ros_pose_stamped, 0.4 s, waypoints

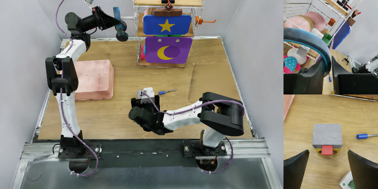R 226 -19 88, 94 11 -31, 12 -99 1, 80. L 527 101 340, 24 -95 21, -81 -8 58, 12. Camera -167 -19 861, 49 2 -87, -1 -100 -2
right_pose: {position: {x: 0.2262, y: -0.0193, z: 0.0882}, orientation: {x: -0.808, y: -0.049, z: -0.586, w: 0.033}}
right_gripper: {position: 0.0801}
left_pose: {position: {x: 0.5273, y: 0.1008, z: 0.3397}, orientation: {x: 0.591, y: -0.210, z: 0.434, w: 0.646}}
left_gripper: {position: 0.0118}

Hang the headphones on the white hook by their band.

right_pose: {position: {x: 0.2263, y: -0.0189, z: 0.0886}, orientation: {x: -0.808, y: -0.048, z: -0.587, w: 0.034}}
right_gripper: {position: 0.0803}
left_pose: {position: {x: 0.5364, y: 0.0654, z: 0.3239}, orientation: {x: 0.598, y: -0.202, z: 0.431, w: 0.645}}
left_gripper: {position: 0.0000}
